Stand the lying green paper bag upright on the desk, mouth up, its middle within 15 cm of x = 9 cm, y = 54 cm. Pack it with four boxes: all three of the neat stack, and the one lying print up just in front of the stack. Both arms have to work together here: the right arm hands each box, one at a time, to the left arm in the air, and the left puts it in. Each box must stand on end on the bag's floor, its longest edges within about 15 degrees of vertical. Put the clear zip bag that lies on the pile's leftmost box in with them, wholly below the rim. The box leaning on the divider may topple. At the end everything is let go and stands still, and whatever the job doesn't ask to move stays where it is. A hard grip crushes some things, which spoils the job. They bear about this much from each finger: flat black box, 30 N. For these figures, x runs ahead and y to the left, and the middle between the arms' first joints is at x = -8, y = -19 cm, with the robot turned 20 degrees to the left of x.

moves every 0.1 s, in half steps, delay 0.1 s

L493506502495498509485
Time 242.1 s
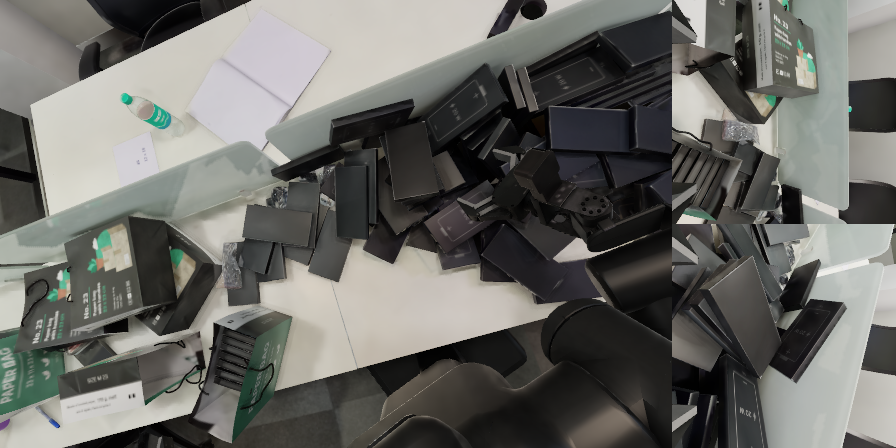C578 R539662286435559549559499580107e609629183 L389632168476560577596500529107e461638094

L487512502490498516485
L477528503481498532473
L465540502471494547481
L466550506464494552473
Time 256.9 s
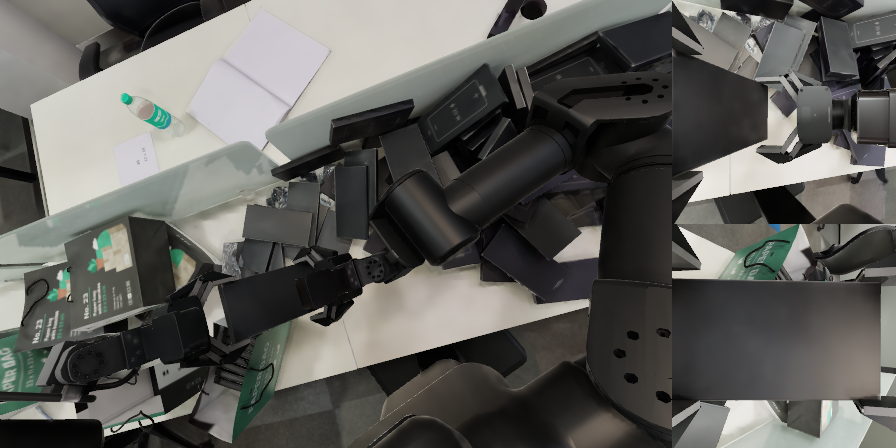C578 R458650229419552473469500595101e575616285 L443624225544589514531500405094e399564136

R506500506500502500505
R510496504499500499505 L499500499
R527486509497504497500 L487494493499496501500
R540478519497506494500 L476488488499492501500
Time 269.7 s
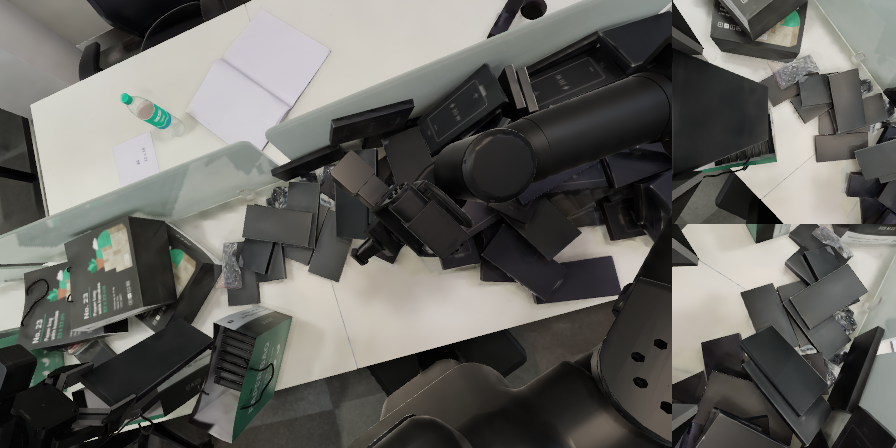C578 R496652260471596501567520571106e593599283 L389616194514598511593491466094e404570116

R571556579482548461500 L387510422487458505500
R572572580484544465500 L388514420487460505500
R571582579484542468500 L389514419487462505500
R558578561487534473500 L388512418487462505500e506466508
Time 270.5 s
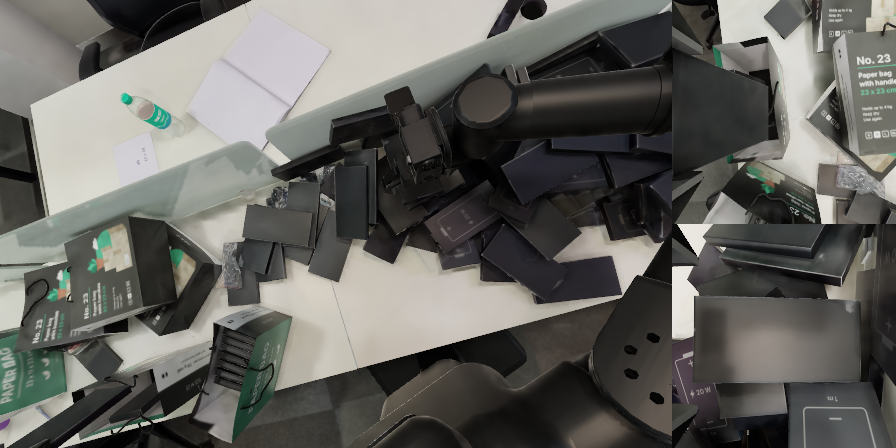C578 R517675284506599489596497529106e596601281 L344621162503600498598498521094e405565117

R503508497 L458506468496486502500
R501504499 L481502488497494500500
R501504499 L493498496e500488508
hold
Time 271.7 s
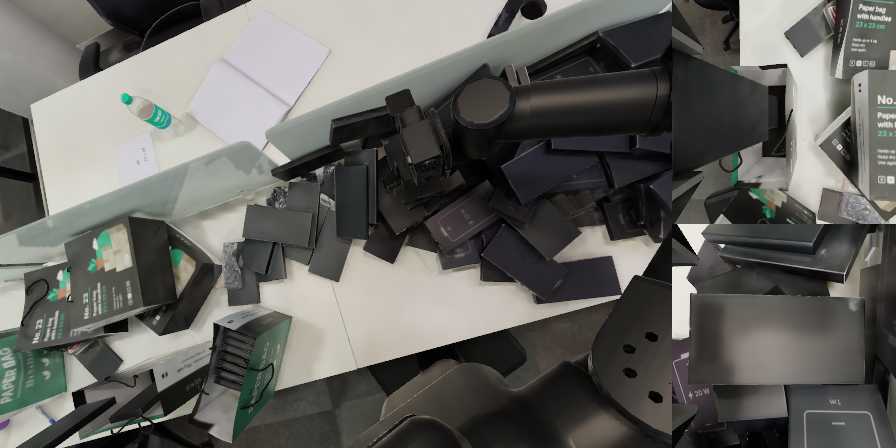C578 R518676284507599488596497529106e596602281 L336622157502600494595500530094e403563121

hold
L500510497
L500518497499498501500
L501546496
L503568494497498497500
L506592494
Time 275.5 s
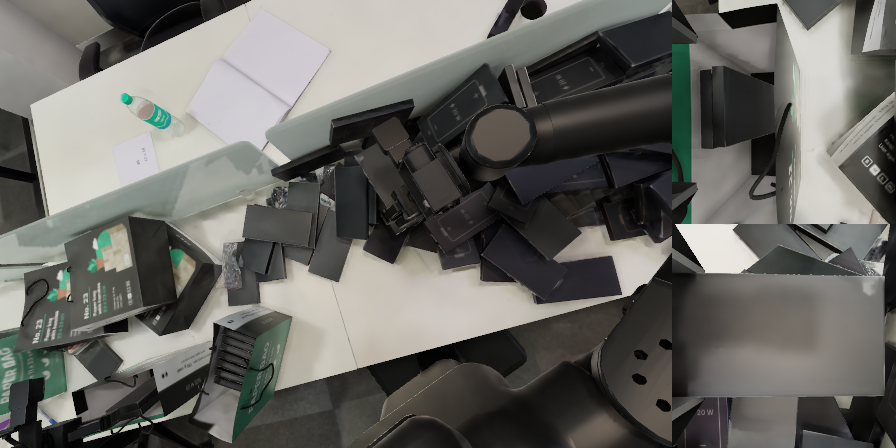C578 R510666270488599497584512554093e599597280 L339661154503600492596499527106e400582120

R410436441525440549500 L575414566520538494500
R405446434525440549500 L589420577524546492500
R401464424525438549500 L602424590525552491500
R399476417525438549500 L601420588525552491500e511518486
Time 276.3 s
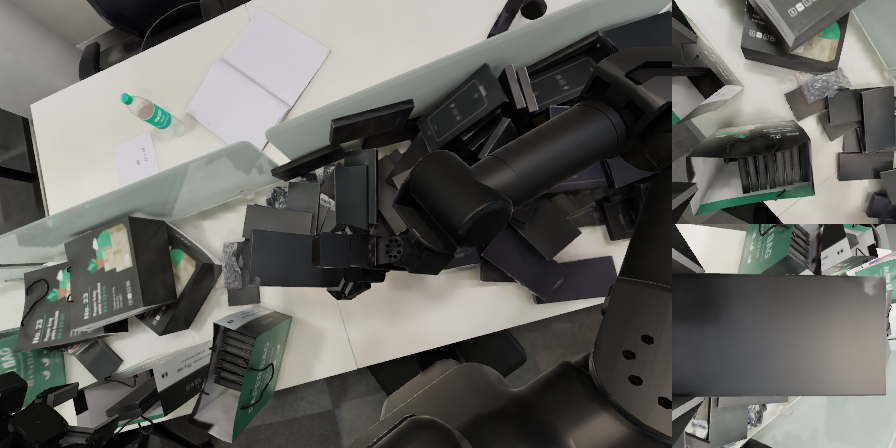C578 R469651240426566488494511599093e584608285 L376629183520597513591486462106e406591109

R438496446512466528500 L605448573520546494500
R464500463507478515500 L608458573518544495500
R483500483503490508500 L615468571517546494500
R494498497 L616472572517546494500
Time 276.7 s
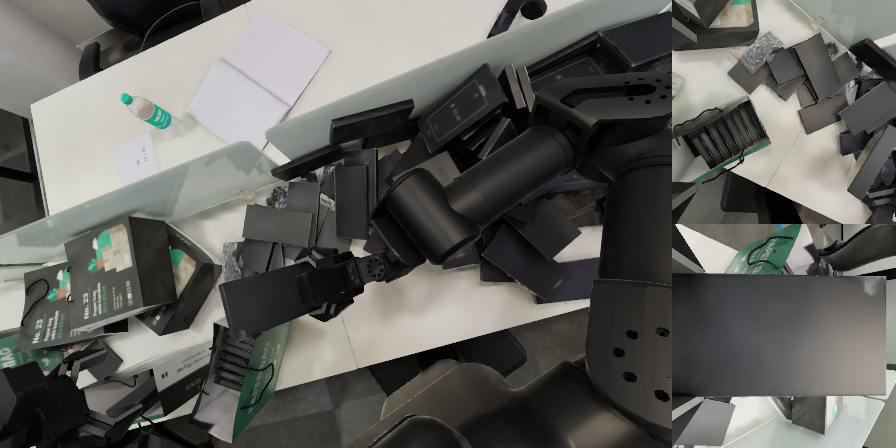C578 R458651229419553474470500595093e576616284 L399620199532593518572489432106e404582112

L615476571517544494500
L616480570515544495500
L606482563514540494500
L599484556511538494500
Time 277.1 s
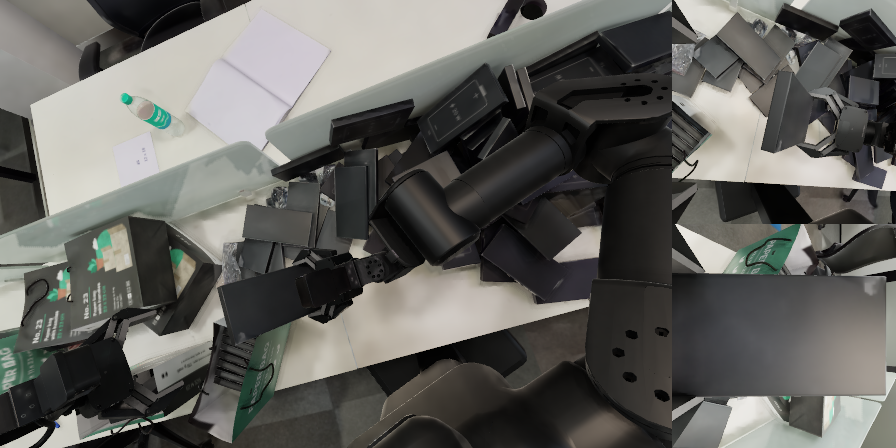C578 R458651229419553474469500595093e575617284 L426614216543588518543497410106e402567122

L569490541508526497500
L543494527506516497500
L519496512503506497500
L503498506
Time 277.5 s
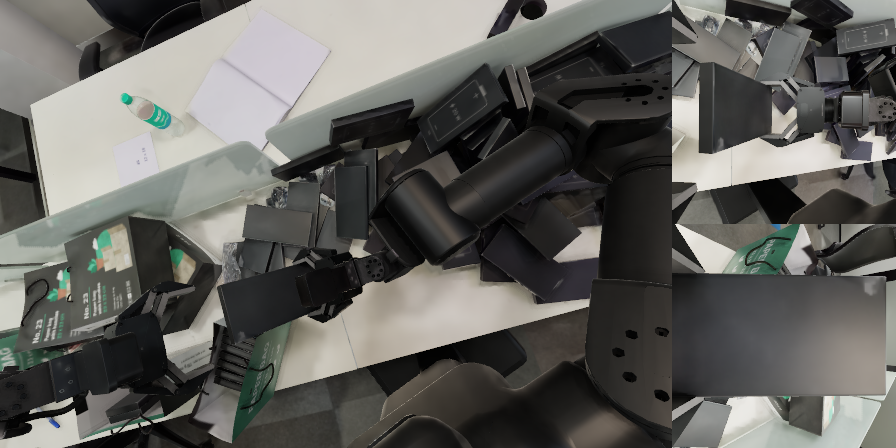C578 R458651229419553474470500595093e575617284 L437613222548587515531500405106e402561129

hold
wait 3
L503506503
L507514504500502503500
L517530505
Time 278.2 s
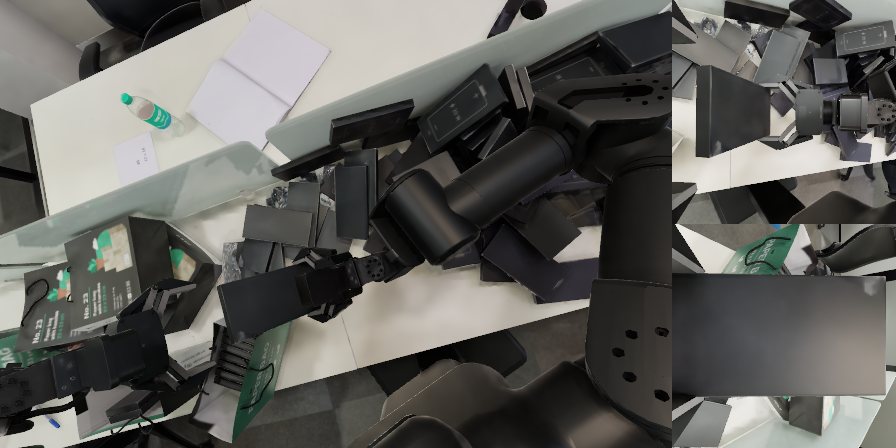C578 R458650229419553474470500595093e575617284 L437613223547587516531500405106e402560130

L523540508499502504500
L524544507
L524542504
L517530500
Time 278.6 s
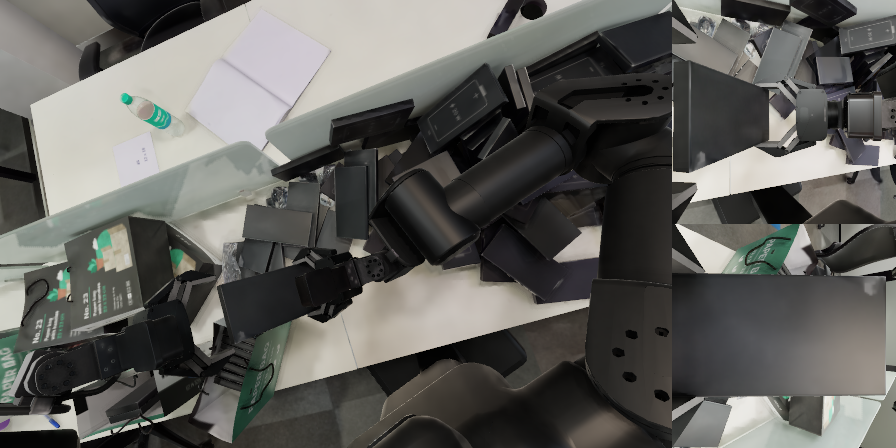C578 R458650229419553474470500595093e575617284 L441620225545588516530502405106e401559133

L511518497
L504510498499500499482
L503506497499500499482
L501504499500500500486
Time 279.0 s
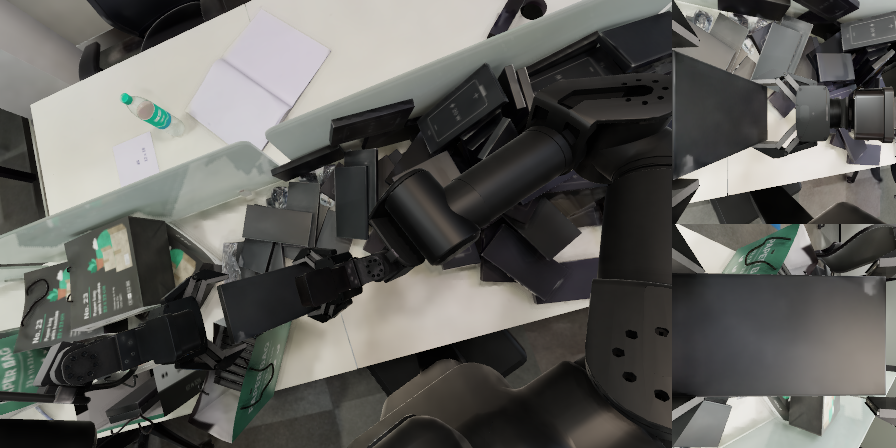C578 R458651229419553474470500595093e575617284 L443623225546588515530501405098e401560135

L501502499500500500494
L501502499500500500494
L501502499500500500494
R500500497500500500514 L501502499500500500505
R499500499500500500510
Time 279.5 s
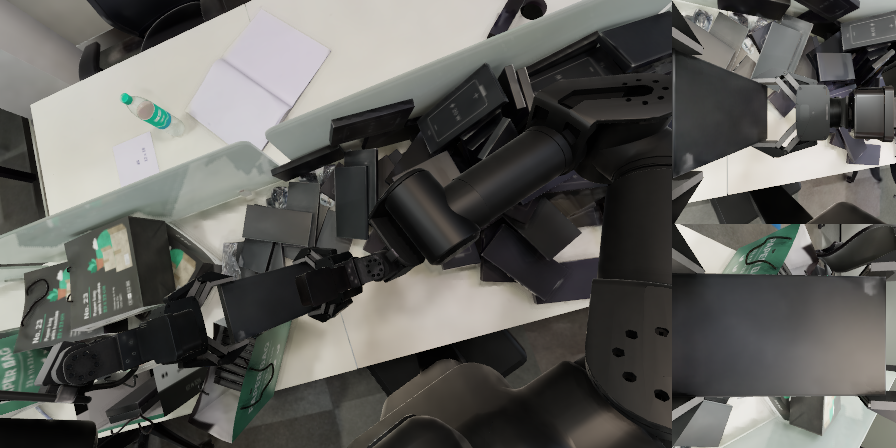C578 R458651230419553474470500595094e575617284 L443624225546588515530501405094e401560135

R499500499500500500506
hold
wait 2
R506498503501500499504
R510494504
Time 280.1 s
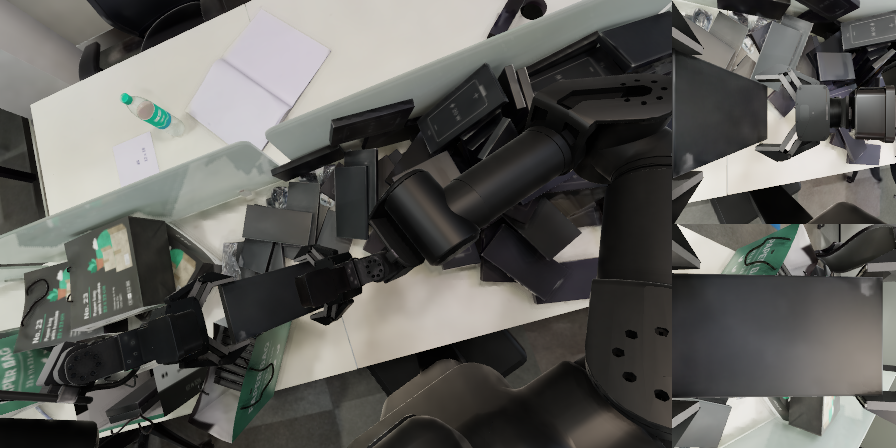C578 R458651229419553474470500595103e576616284 L443624225546588515530501405094e401560135

R529486514 L486494495499496501500
R547482523503500497500 L474488489497494503500
R572492541507498490500 L450480480496484504500
R589500555510496484500 L430474472493474504500
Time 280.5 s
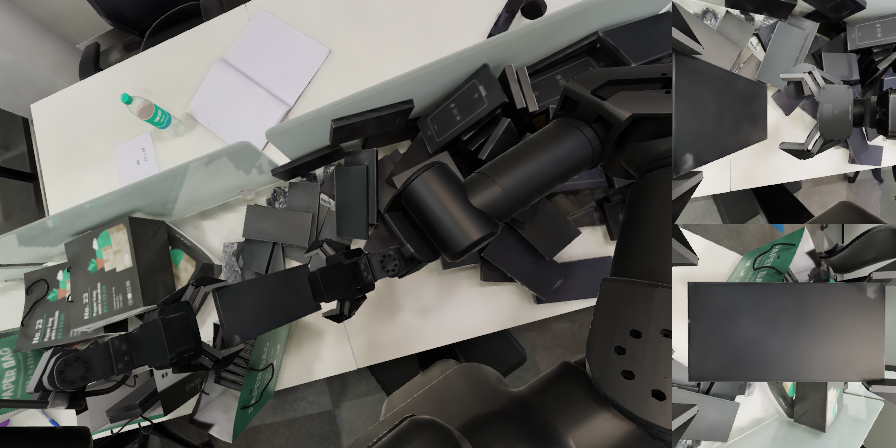C578 R467648233422556474468500595106e586609283 L438622222544589515536498407094e401561131

R603520571512494479500 L411474460489462506500
R608532578515494476500 L398476450486454509500
R612538582518496473500 L390478442483444512500
R612538580518494473500 L384482436482438513500
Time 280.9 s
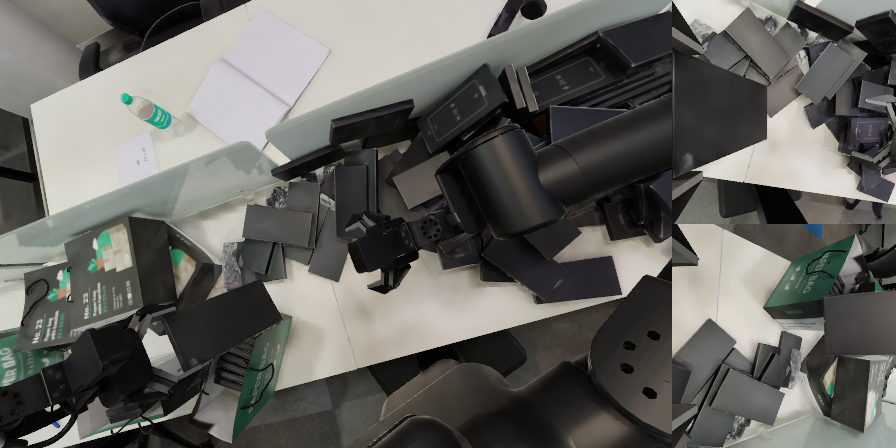C578 R487653246432569475463497593106e603596278 L420619212535592516560491421094e403565122

R612542577516494471500 L384484433480438512500
R612548571516496471500 L384486433480438512500
R612560557516494469500 L385490432482444510500
R613572541516492466500 L385496429483448509500
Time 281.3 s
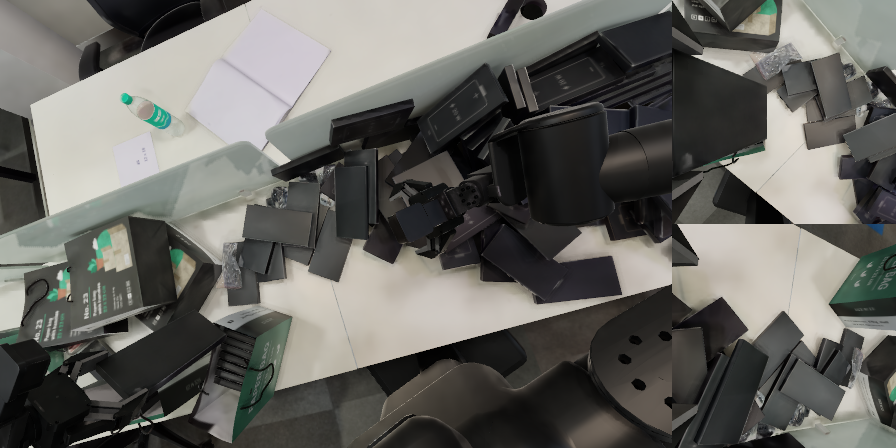C578 R512664263452586484456493590106e615584268 L392616196517598513591489461094e404568116

R612584524516492463500e507476490 L385504426486454509500
R613592512516492460500e497488503 L387508425487458507500
R610596503515492461500 L385512423487460505500
R605592501515492464500 L384514422487462505500e507468504
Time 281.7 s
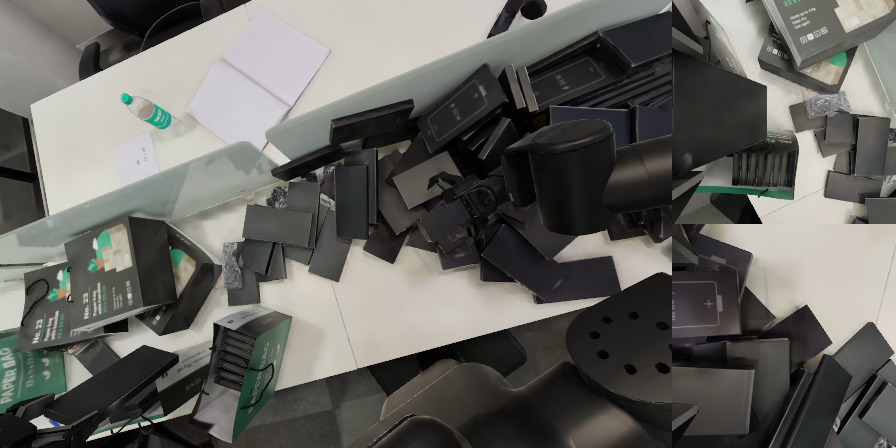C578 R532679269474596494450491586106e616582266 L371617183509599507599491489094e405568114

R583582497509494470500 L384512422487462507500e505462515
R561574492505496477500 L382508418486462509500
R534550494503498489500 L397512426486466506500
R517532491 L404512433486468506500
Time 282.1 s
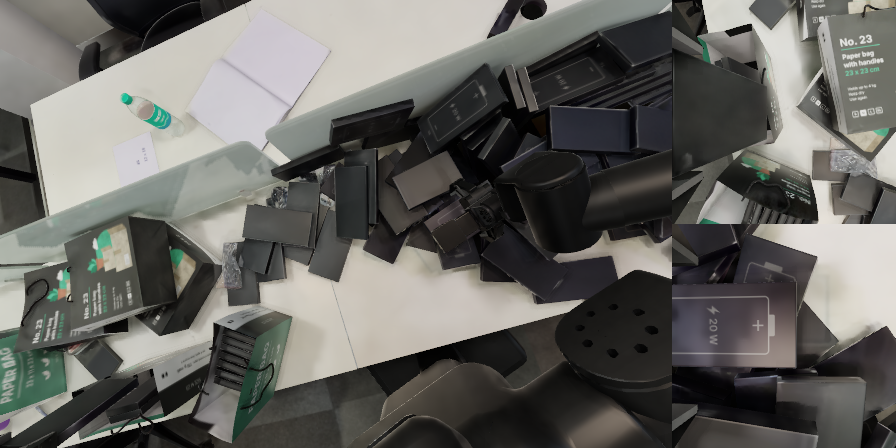C578 R546695270492600502445494583106e615588268 L348620167504600500599496516094e405564117

R506514500 L430506455492478506500
R501506499 L456504471494486503500
L480500489497494500500
L491498497
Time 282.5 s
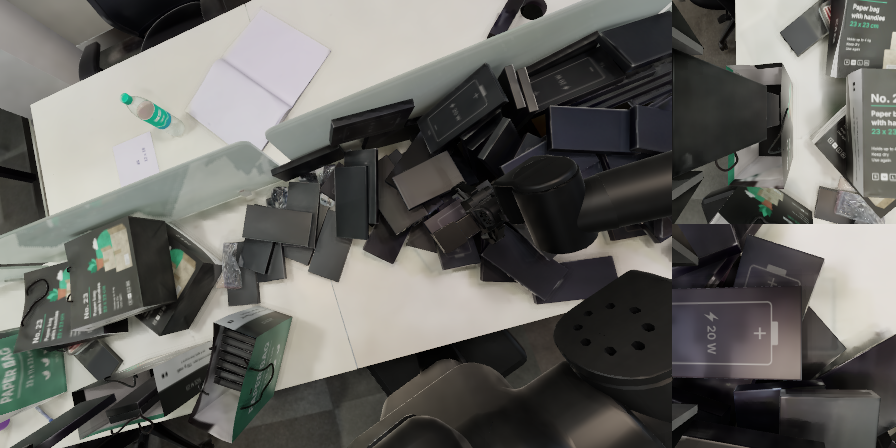C578 R548698269493600502445495583106e615590268 L336622158502600495595500530094e403563122

hold
hold
hold
hold
hold
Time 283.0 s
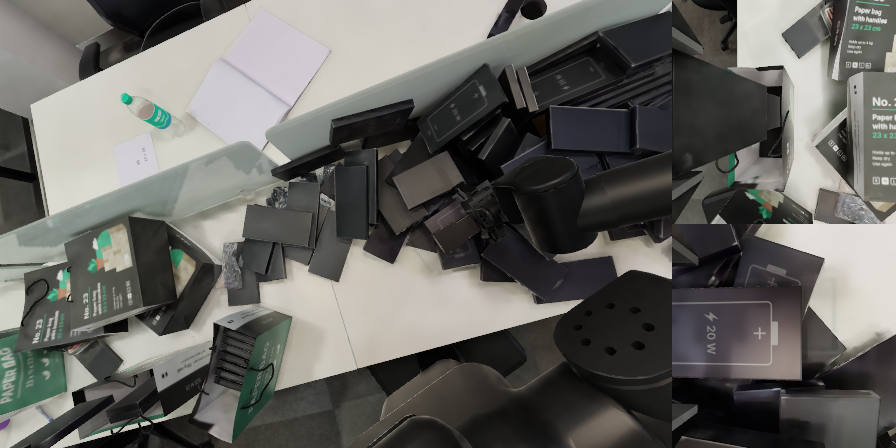C578 R548698269493600502445495583106e615590268 L335622158502600495595500530094e403563123

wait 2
L501508501
L501518501
L503546500501500501500
L503570500
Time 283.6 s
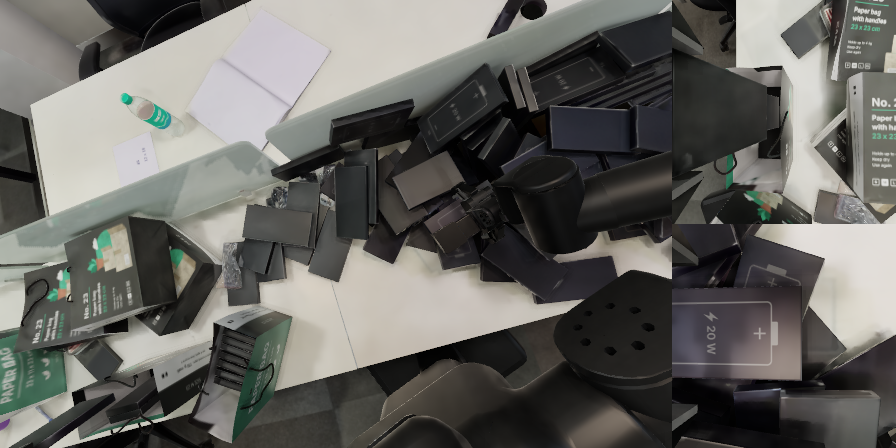C578 R548698269493600502445495583106e615590268 L335624158501600495595501530094e402564123

L504590501
L503600500
R501504499 L504608498
R500510497 L506608500
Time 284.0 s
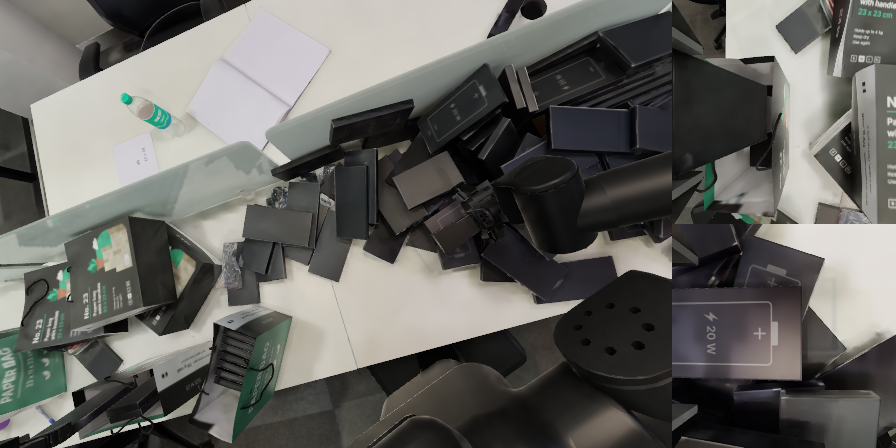C578 R548698269493600501445495583106e614591268 L335642159500600496595501530094e401573122

R498522496 L504606496
R498530496 L503606494
R500536497499498501500 L504602493
R499538499 L501596493
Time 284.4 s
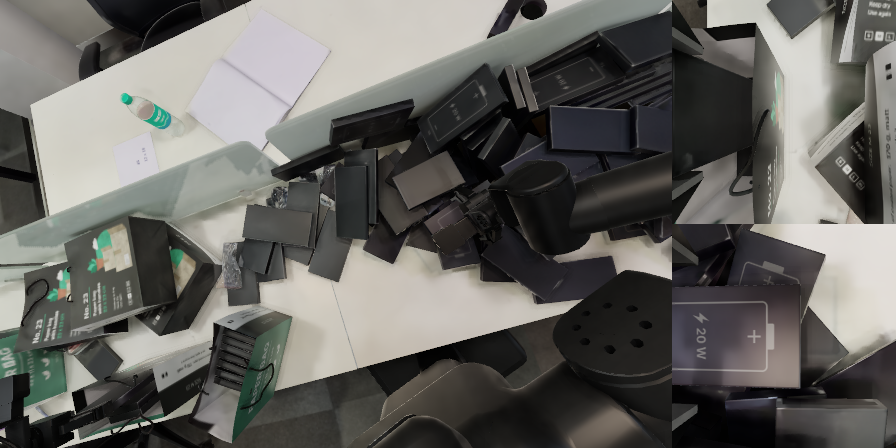C578 R547703268492600501444495583106e614594269 L335663159501600497595500530094e399579124

R501534499 L500580494
R497528497 L501566493
R497518500 L500548494
R499510501 L500536494
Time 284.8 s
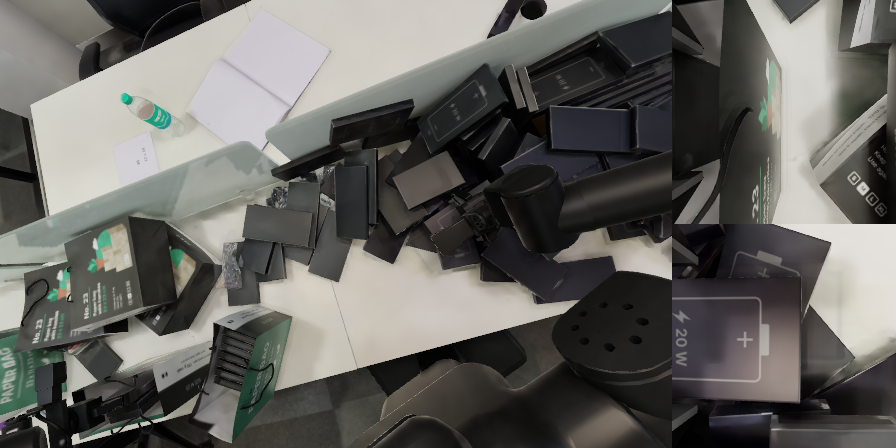C578 R547709268492600501444495583106e612598269 L335679159501600496595500530094e397583129

R499504501500500500481 L500522497
R500502500500500500481 L500514497
R500500500500500500485 L499506499
R501500501500502500494
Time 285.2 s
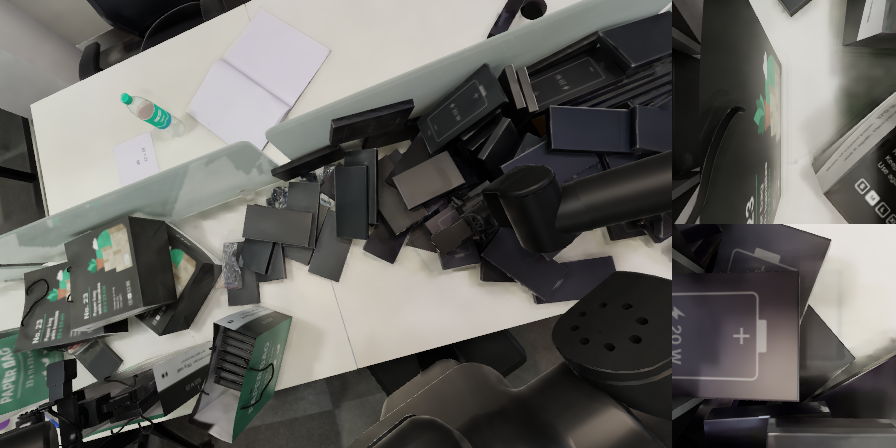C578 R547710268492600500444495583093e612599269 L335683158501600496595500530094e397585130

R501500501500502500494
R500500503500500500495
R500500503501500499505
R499500499 L499502499499498501514
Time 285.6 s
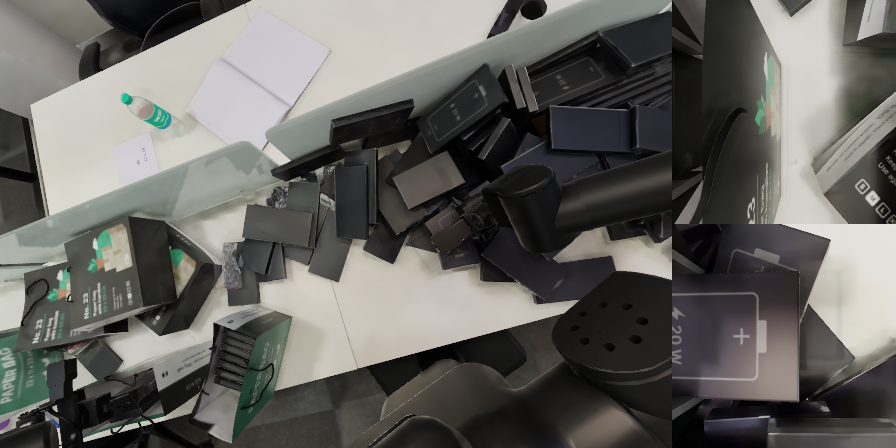C578 R547710268492600500444496583092e612599269 L335683158501600496595500530094e397585130

R494500494501498501500 L499502499499498501509
R483498483501494501500 L501492501500500500510
R471496472499492501500 L501484501500500500505
R458494457496490502500 L501456501
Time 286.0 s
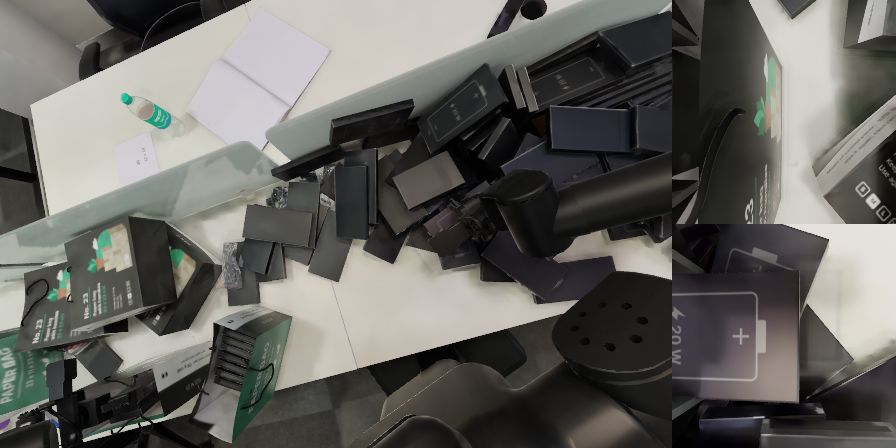C578 R545710265493600501442495581092e611602269 L335682158501600495595501530105e397584129

R454492456499490501500 L501432499
R450472457497496509500 L504406510503502500500
R451454461493504513500 L512394514504506498500
R450430480492512517500 L533396532510518498500
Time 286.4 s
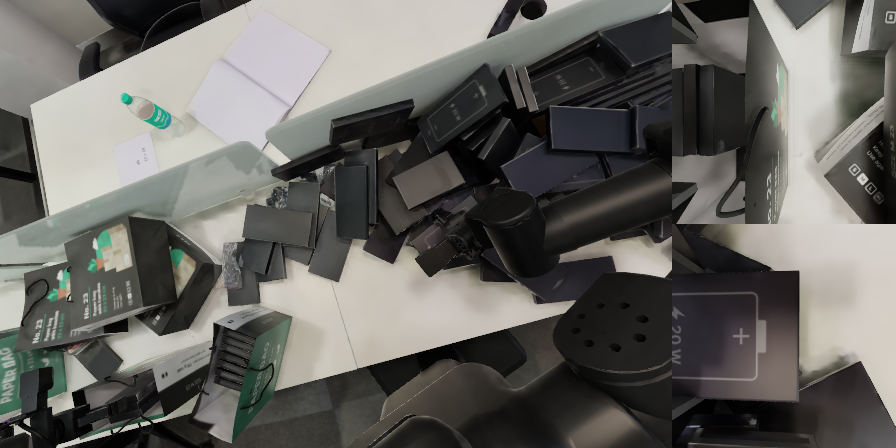C578 R537706257490599498439496579092e608607270 L336667158502600494596500529106e399581124

R449412487489518523500 L555404544514528497500
R431406500488518527500 L581414560518538493500
R414406506488516530500 L592420572521546492500
R390410517488514533500 L599424576522548491500
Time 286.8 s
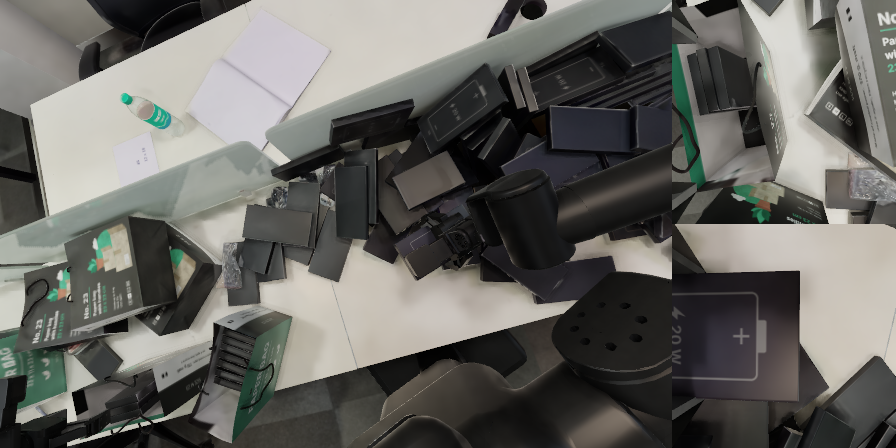C578 R525690252474596488450497587092e609601271 L349648166506600501600494507106e403584113

R377414524487512534500 L602424578522550491500
R369414521488512536500 L598420574522550494500e507508490
R369416516487514534500e461568509 L598420571521548492500e501482496
R373418494488510530500e438596510 L599432567518548493500
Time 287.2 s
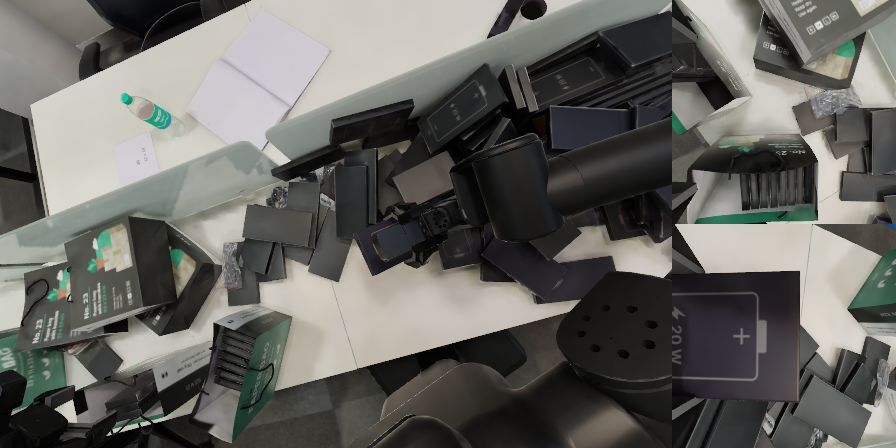C578 R500672254451585481460497591092e604605274 L370632181516598513594488470106e406592109

R382424473488508524500 L602438567518548493500
R383422449492506520500 L606450571520546494500
R383420438495506517500 L611460573517544494500
R384418428495502517500 L615472571514544494500
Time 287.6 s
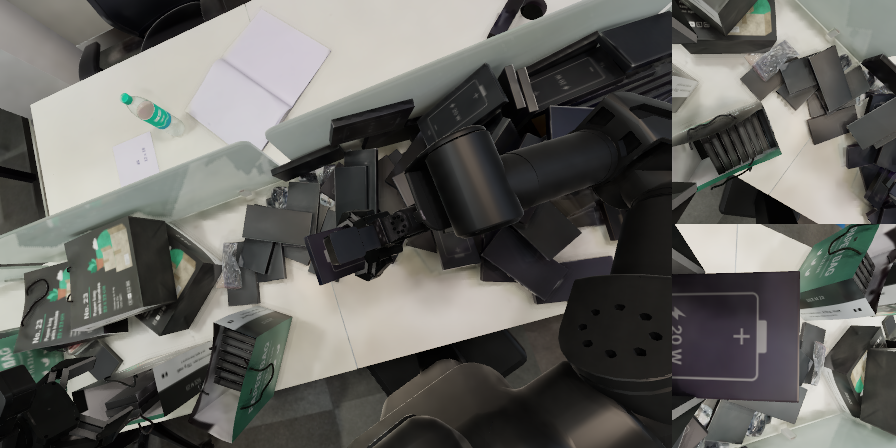C578 R474656244437575478467499594092e580626276 L396620198530593519575489435106e404583112

R387420428495502517500e336538498 L615476571515544495500
R395428430495502514500e367492511 L617482568514544494500
R407440438496502510500 L619482570513544493500
R435458455499500507500 L607486564511540494500
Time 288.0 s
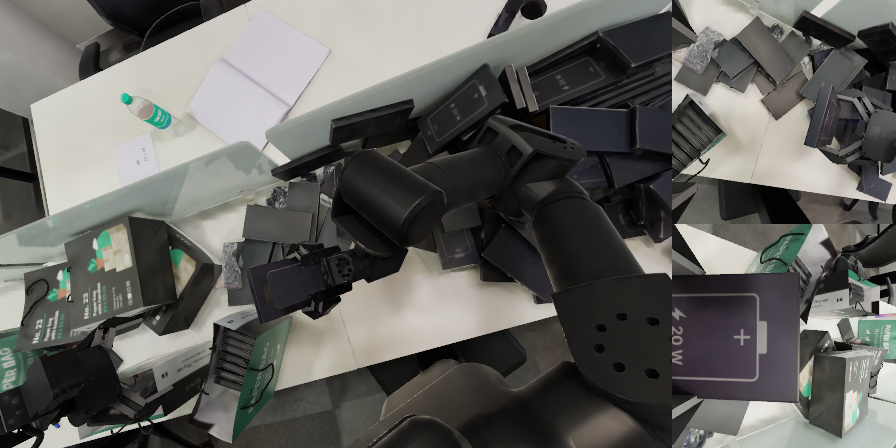C578 R455643231430568477469500595091e554633276 L418616212540590519553494415106e403569118

R460472470e458466518 L597488557511536494500e490458562
R480486489e489464526 L567492540508524494500e493478545
R494496503 L543494527506514497500
R502500504 L519498512501506499500
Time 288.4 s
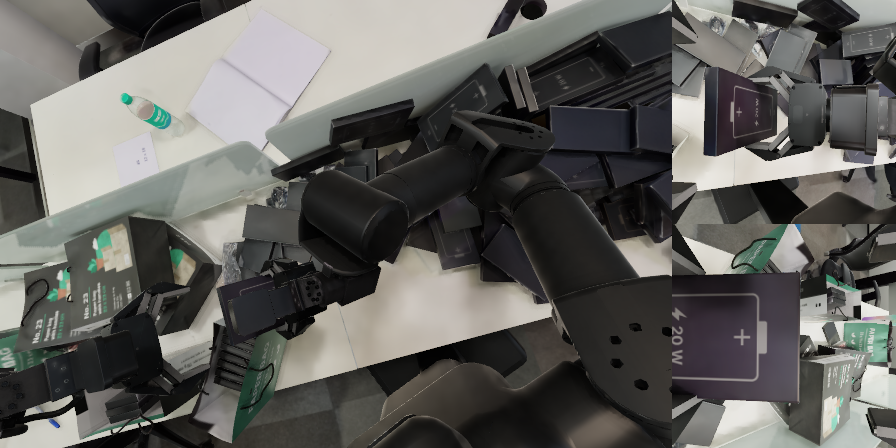C578 R448639225429566476469500595091e544629278 L435613222547587516532500405106e402560128

L507500504
R500496503
R500496503
hold
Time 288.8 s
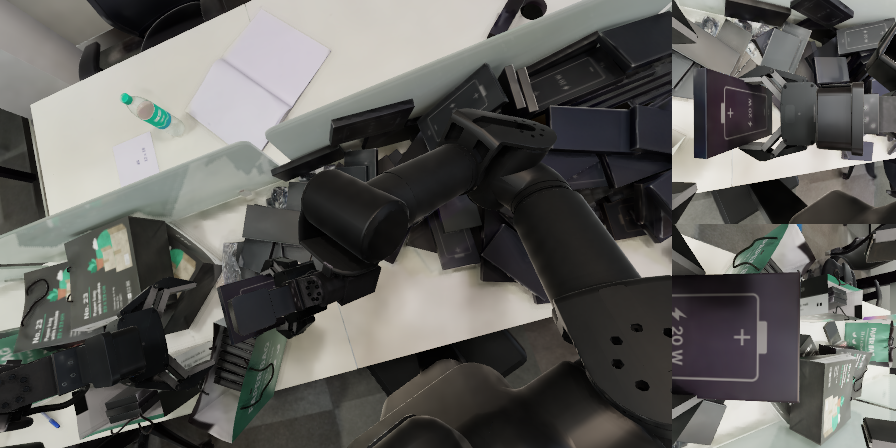C578 R448639226429566477469500595091e544628278 L436613223547587515531500405106e402559130

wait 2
L501508501
L506516503501498499500
L514534503
L521548501500500497500
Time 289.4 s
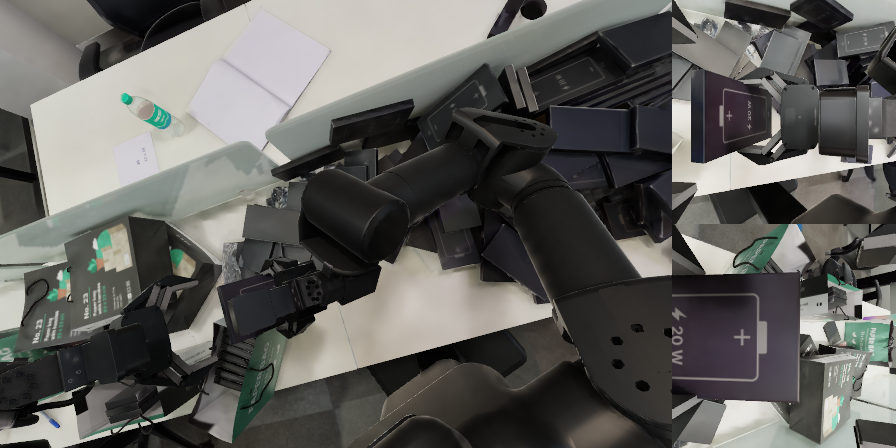C578 R448639226429566477469500595091e544628278 L437615224547587516532501405106e402559131

L524548501
L523544502
L517530500
L511520497
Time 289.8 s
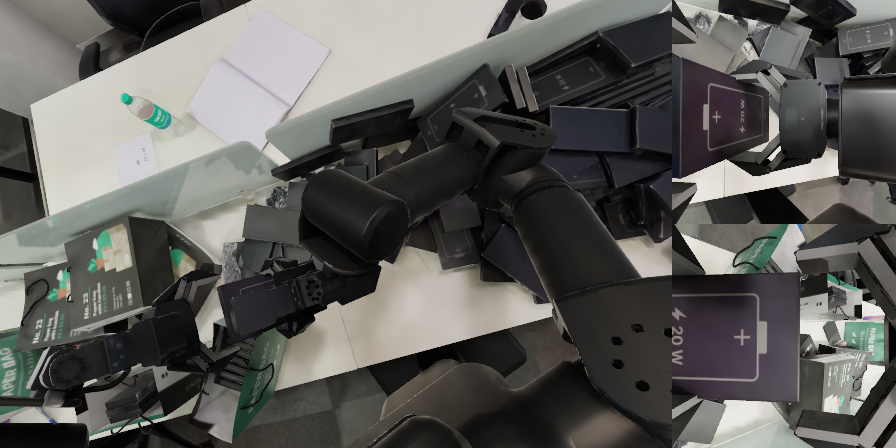C578 R448638226429566477469499595091e544628278 L441623225548586517532501405106e401561133

L507510498499500499481
L506506497499500499481
L503504497500500500485
L501504499500500500494
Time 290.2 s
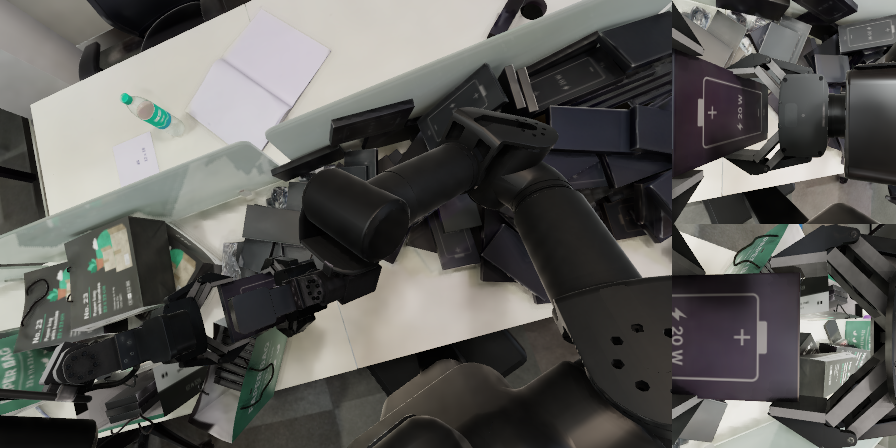C578 R448639226429566477469499595091e544628279 L442625225549586516532500405093e400561134

R498498496 L501502499500500500495
R498498496 L501502499500500500495
L501502499500500500505
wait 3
R500498497499500501514
R500498497499500501512
R501500496497500500508
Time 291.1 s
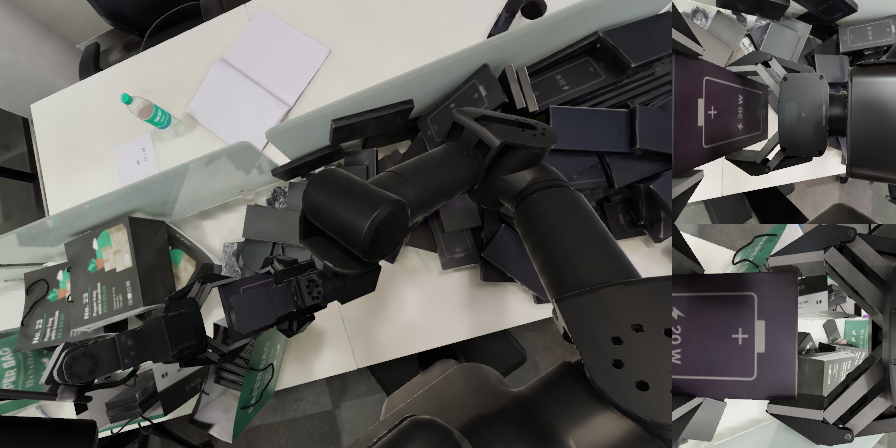C578 R448638226428565477469499595101e544628278 L442625225549586517532500405092e400561134

R501506501
R500504503
R500502503
hold
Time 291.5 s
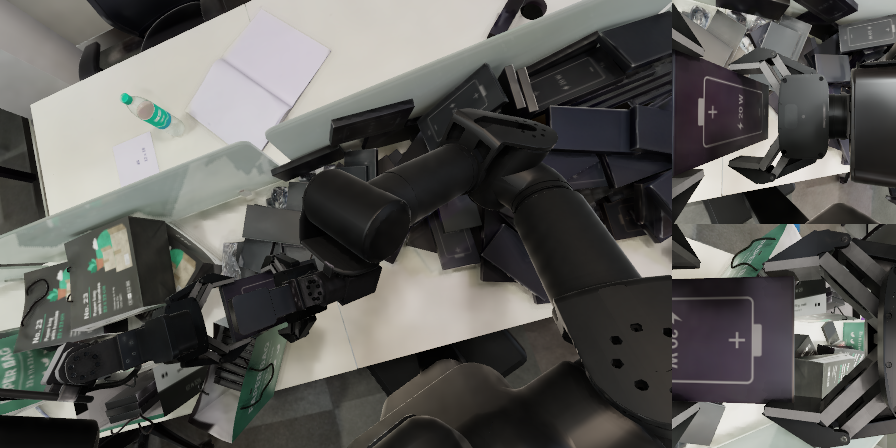C578 R448638225428566476469500595103e544628278 L442625225549586516532500405092e400561134

R506496503
R511492505
R523480514507500501500 L489496495499496501500
R532470519511498503500e528452535 L476490491499494501500
R529476528524494507494e526442539 L453480480494486503500
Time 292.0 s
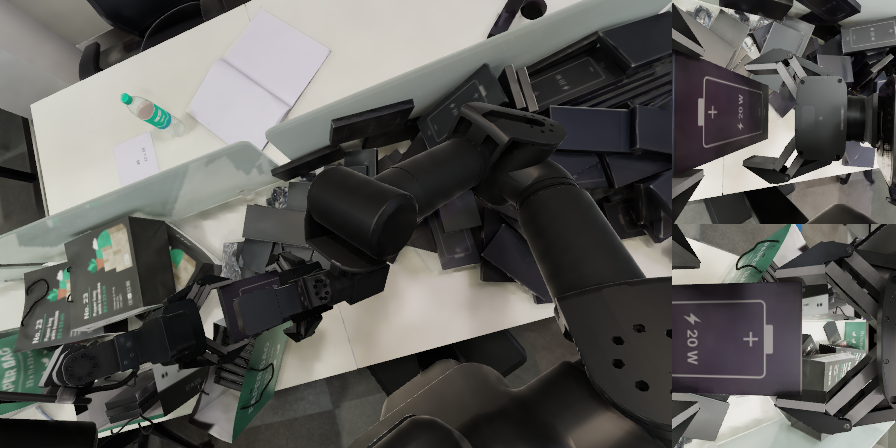C578 R451636227429566477469499595103e546626280 L441625224548586516533499406092e401561132

R526488536538490506494 L431474470490476504500
R519502535548486507491 L411472460487462507500
R509510537554486510494 L400474451485454510500
R508514532554486507491e500454520 L393474442482446513500
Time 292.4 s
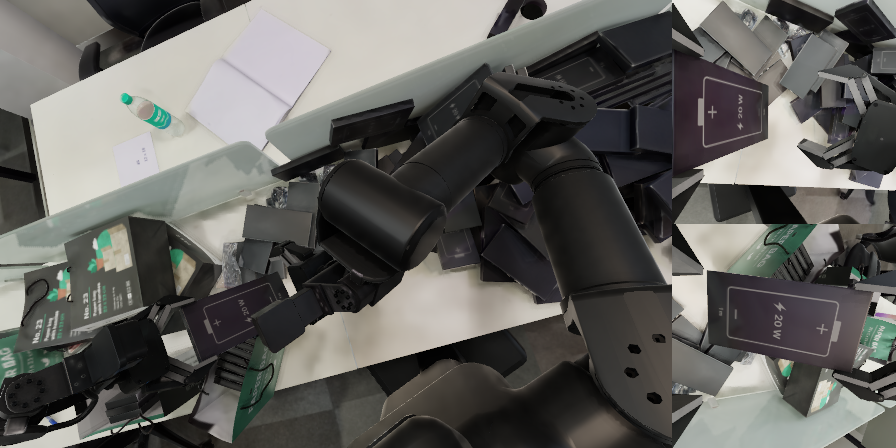C578 R456635236425566495463465586093e549616286 L423621214539590517556492418092e402565123

R509512531554484507493e503446523 L385476435479440513500
R511514538557484507491 L384478433478438512500
R513516532555484509494 L385482435478438512500
R512518531554484507491 L385488432480444512500e504506487
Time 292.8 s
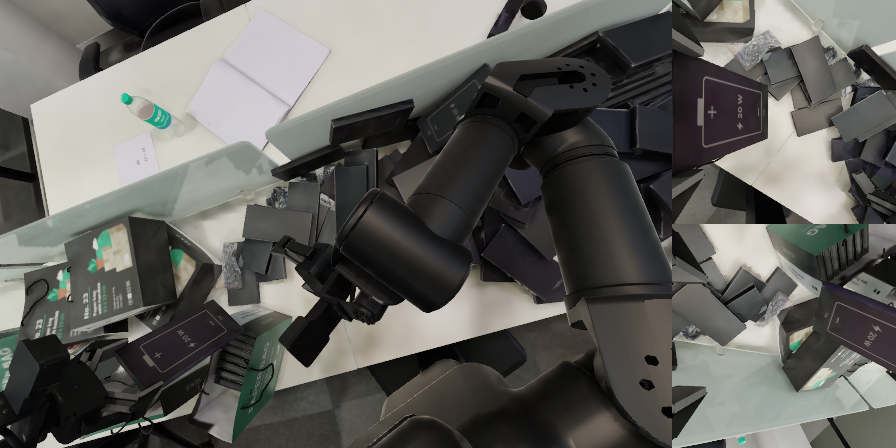C578 R456637243421561511459435564085e549609289 L402618202524596515584487448092e404567117

R515520531555484506493e499430518 L384492430482448510500e504500490
R513520532555486506490e489422517 L387504430485454507500
R512518537558486506493 L382506429485460507500
R511518532554486504495 L384510428483462506500
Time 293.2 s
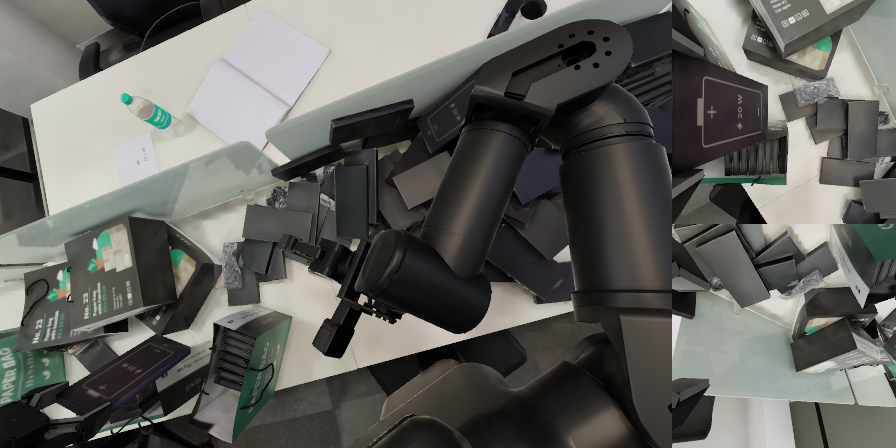C578 R458640251415545527460411524072e548596292 L374618185511599508598490486092e405567115

R512520528547486503500 L384510428485462507500
R508514521534490502500 L382512426485462507500
R507510515523494500500 L382514426485462507500e494470538
R502504507510498501500e479474496 L392514433486464506500e490472545
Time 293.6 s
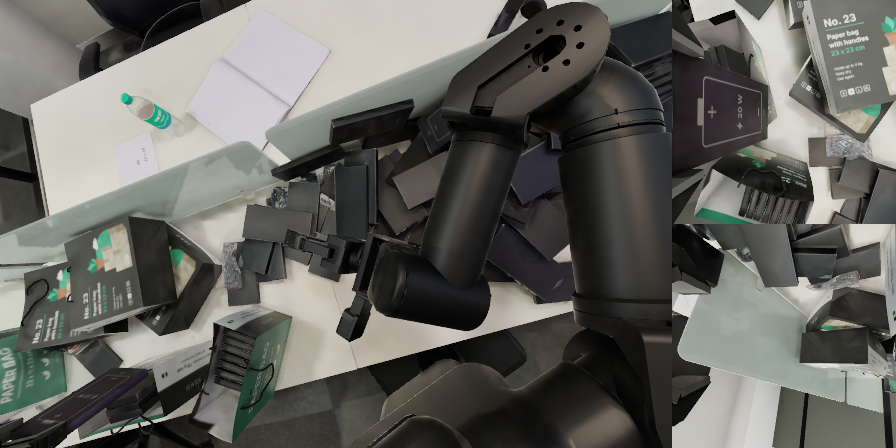C578 R459643255412537530462408500071e544590292 L353620173506600501599494510092e405564118

Re482474496 L404510438486468506500
R494494503 L433508458490478504500
L458504474494486503500
L480500489497494500500
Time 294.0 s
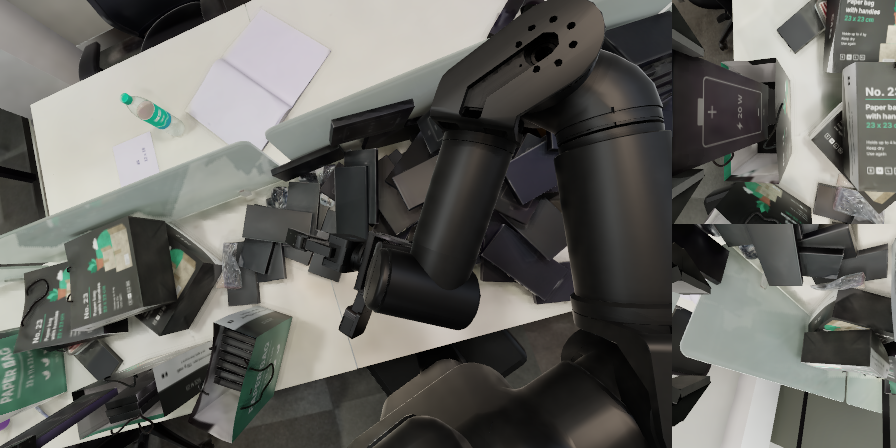C578 R460643256412535531462408497071e542586291 L336622162503600494596499529092e403561126

Re493484499 L493498499
Re493486499
R497496503
hold
